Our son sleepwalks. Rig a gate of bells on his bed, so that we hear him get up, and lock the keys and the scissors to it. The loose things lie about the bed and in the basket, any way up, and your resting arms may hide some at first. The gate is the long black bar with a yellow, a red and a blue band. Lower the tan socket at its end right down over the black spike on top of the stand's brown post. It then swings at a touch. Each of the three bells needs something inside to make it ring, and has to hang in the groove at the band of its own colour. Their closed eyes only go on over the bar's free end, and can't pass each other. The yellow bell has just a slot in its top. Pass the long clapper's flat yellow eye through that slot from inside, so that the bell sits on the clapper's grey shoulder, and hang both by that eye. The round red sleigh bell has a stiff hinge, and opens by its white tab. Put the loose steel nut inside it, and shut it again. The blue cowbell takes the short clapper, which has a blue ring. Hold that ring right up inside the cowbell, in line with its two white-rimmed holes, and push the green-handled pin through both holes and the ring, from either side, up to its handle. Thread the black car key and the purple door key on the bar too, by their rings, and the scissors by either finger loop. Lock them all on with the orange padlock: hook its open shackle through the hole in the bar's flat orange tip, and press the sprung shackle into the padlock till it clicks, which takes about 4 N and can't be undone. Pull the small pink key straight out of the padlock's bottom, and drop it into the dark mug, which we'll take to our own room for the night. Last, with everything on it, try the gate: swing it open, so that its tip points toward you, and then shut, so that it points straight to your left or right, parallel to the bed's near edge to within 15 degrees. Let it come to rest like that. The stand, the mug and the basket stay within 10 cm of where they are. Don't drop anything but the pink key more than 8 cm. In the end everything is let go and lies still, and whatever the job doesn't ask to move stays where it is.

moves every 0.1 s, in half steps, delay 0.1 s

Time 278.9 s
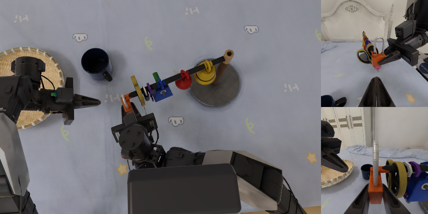C576 R481708300470546584594497535020 L463703300586551508509501400000

R498512498
R498516498
R500514498
R500512498
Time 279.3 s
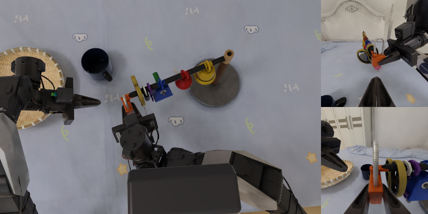C576 R481708300470546584594497535020 L463703300586550508509501400000

R498508500
R498508500
R498508498
R498508498
R498506498
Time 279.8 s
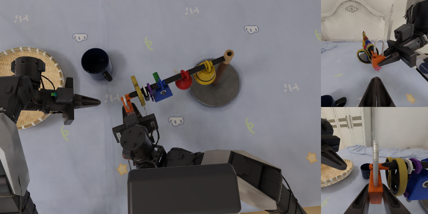C576 R481709300470546584594497535020 L463703300586550508509501400000

hold
hold
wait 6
L524458501
L548418501
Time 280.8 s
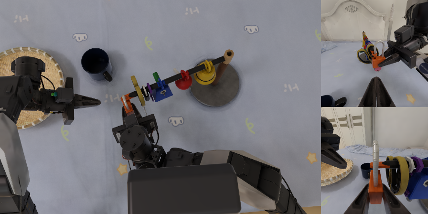C576 R481710300470546584594497535020 L464702300586550508509499400000

L564388494506504500500
L567386486508504500500
L569436488506502500500
L562484494506502498500
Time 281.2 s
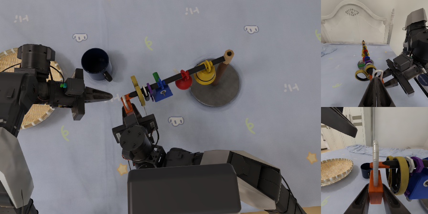C576 R481710300470546584594497535020 L475685300586551508510500400000

L544508495
L522522495
L510528499
L502524498
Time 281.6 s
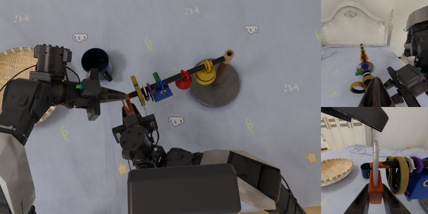C576 R481710300470546584594497535020 L483687299586550508509502400000

L500518498
L500518498
L500514498
R500496500 L500514498
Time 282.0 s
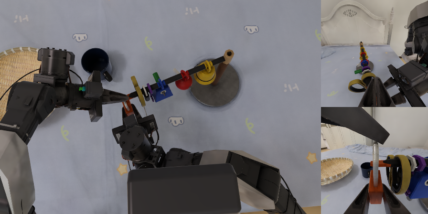C576 R481711299471547583594496535020 L483689299586550509509502400000

R500496500 L500516500
R500496502 L498516498
R502496502 L498518498
L498520500
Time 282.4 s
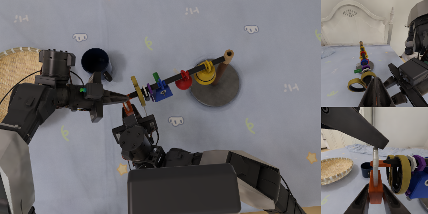C576 R481711299471547583594496535020 L483691299587549509509503400000

R500496500 L498520500
R500494500 L498514500
R500496502 L498512498
R500496502 L498512498
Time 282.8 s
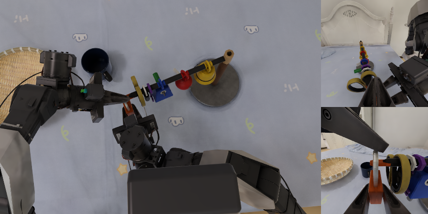C576 R481711299471547583594496535020 L484692299587549509508503400000

R500496502 L498512498
R500496502 L496512498
R500496502 L498510500
R500496502 L498510500
R500496502 L498508500
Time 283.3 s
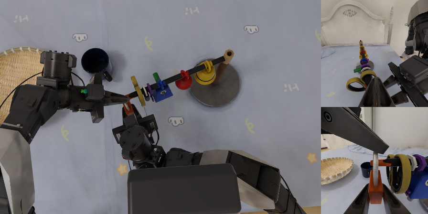C576 R481711299470547583593496536020 L484692299587549509509503400000

R502496502 L498506500
L498504500
hold
hold
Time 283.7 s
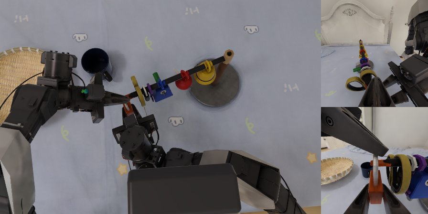C576 R481711299470547583593496536020 L484693299587549508508502400000

hold
hold
hold
hold
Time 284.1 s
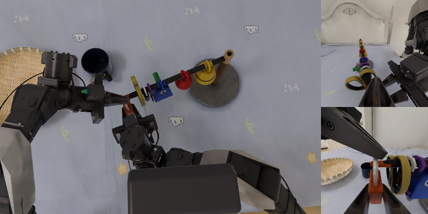C576 R481710299470547583593496536020 L483693299586550508508502400000

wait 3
L492480500500500500522
L486462499500500500522
L460468506502496496516
R498510498 L441478510507492490500
R496516494496498500490 L443510515507486486500
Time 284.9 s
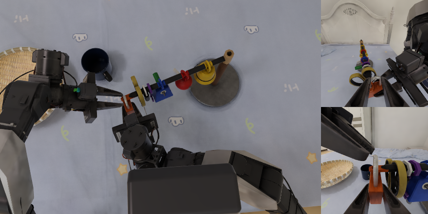C576 R481708300470545584594498535020 L478690299586550509510501400021

R494516494496498506490 L459534510509484483500
R492512494493498512490 L476538499509486485500
R490508493491498517490 L480532493511488487500
R490504493491498521490 L489520491513490487500
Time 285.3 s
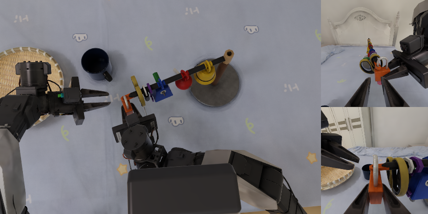C576 R480709300467546583594505534020 L470699301589541520521503402021

R492500496491498521490 L493520490513492489500
R494498498493498518490 L497514486511494487500
R496498498495498512490 L497512484509494485500
R498500498498498506490 L499512484507494486500
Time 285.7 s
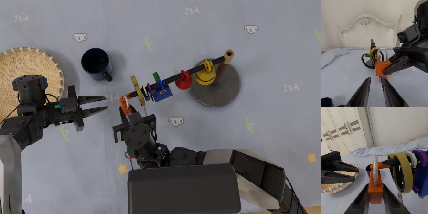C576 R478709299461545580592519534020 L467705300590533529529506404021

L503514482507496486500
L511516485505498486500
L515520487503498490500
L517520489500500492500
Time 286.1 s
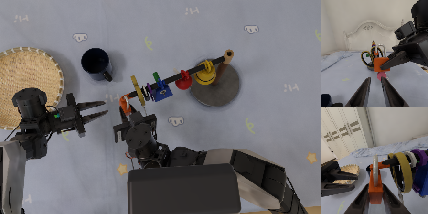C576 R478709299459545579591521535020 L467710298590525535535506406021

L519512489502502492500
L519508491502502494500
L519506491500504494500
L519504491500504494500
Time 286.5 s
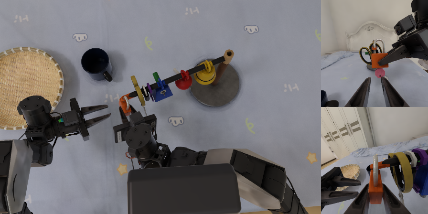C576 R478709299459545579591521535020 L468713297591522536536504407021

L516504493502502494500
L516502493
L512500495
L510494497
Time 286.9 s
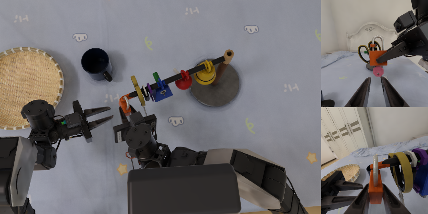C576 R478709299459545579591521535020 L470715296591521537537503407021

L510490497
L510488497
L510488499
L506490498
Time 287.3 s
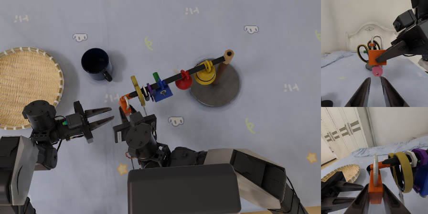C576 R478709299459545579591521535020 L470715296591520536537503407021

L504494500
L502496498
hold
hold
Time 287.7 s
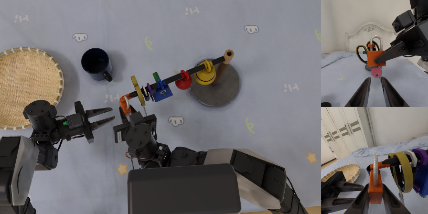C576 R478709299459545579591521535020 L471715295591520536536503407021

hold
L512502505500500502520
L524504507498500502520
L528506508498502502512
L522506505
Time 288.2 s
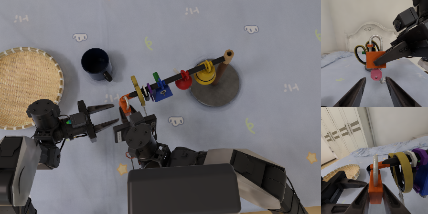C576 R478709299459545579591521535020 L474715296591520535535503406040

L514506505
L512510505
L512510507
L514510507
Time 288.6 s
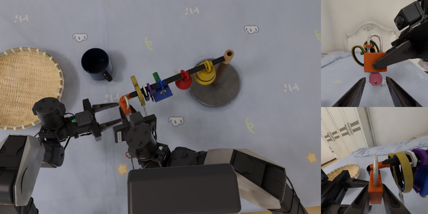C576 R478709299459545579591521535020 L477715297591521535535503406041

L514508505
L510508503
L504506502
L502506502
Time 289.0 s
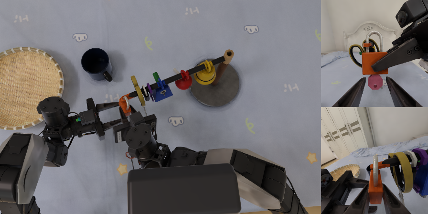C576 R478709299459545579591521535020 L479716297592521534535503406041

L500504502
L500506502
L500506502
L500504502
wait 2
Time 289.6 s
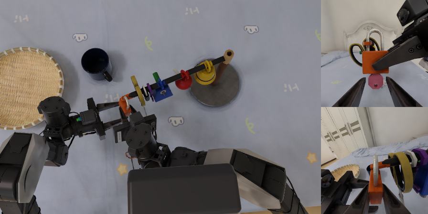C576 R478709299459545579591521535020 L479716298591521535535503406041

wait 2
L500500500500500502460
L500500500500500502460
L500498500500500500473
L500498500500500500475
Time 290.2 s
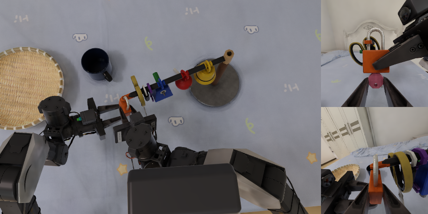C576 R478709299459545579591521535020 L479717298591522535535502406026

L500500500500500500475
L500500500500500500475
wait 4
L498504500
L498508498
L496510500
L496512500
L496516500
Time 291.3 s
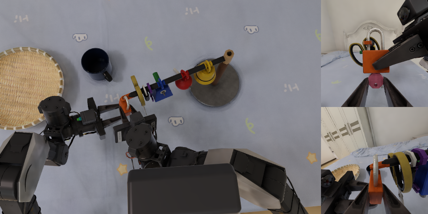C576 R478709299459545579591521535020 L479717298591521535535503406026

L496518498
L494520498
R500496500 L492522500
R500494502 L492518500
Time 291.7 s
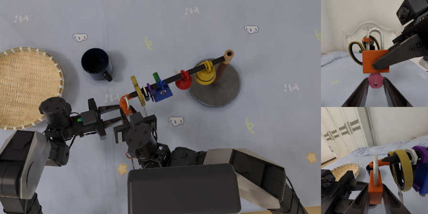C576 R479710299460546579591520535020 L479718298592520534534504406026

R500492502 L492516500
R500490502 L492514500
R500492502 L492514502
R500492502 L492514502
R500492502 L492514500
R500492502 L494514502
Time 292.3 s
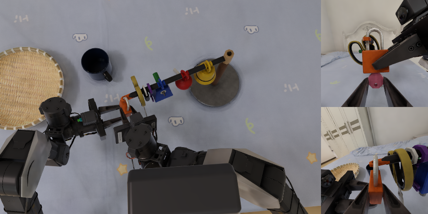C576 R479711298459546579591520535020 L479718298592520534534504406026

R500492502 L494514502
R500492502 L494512502
R500492502 L494512502
R500492502 L494512502
R500492502 L494510502
R500492502 L494512502
R500492502 L494512502
R500494502 L494512502
R500494502 L494512502
R500494502 L494512500
R500494502 L494512500
R500496502 L494512500
R500496500 L494514500
L494514500496496502490
L494514500496496502490
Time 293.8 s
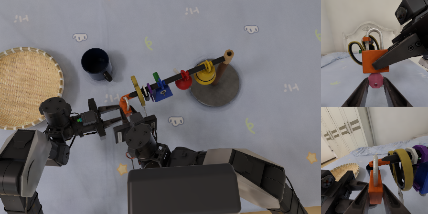C576 R478710299460546579591520535020 L479718298592519534534505406026

L494514500494498502490
L494516500494498504490
L494516500494498504490
L494516500494496502490
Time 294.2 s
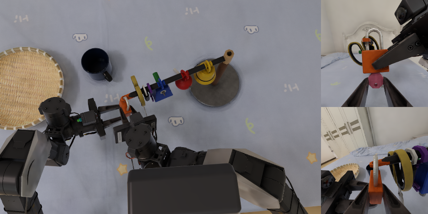C576 R478710299460546579591520535020 L479718298592519534533506406026

L494516500494496502490
L494516500494496502490
L494518500492496504490
L494518500492496504490
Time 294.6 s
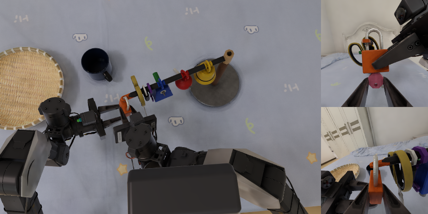C576 R478710299459546579591521535020 L479717298592519534534506406026

L494520500492496504490
L494522500494496502490
L492526500494496502490
L492528500492496504490
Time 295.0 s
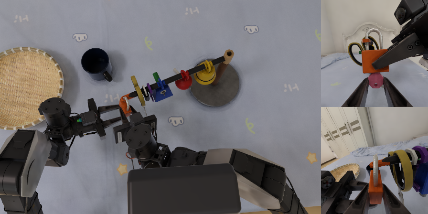C576 R478710299459546579591521535020 L479717298592518534534506406026

L492528500492496504490
L492526500492496504490
L492526500492496504490
L492526500490496503490
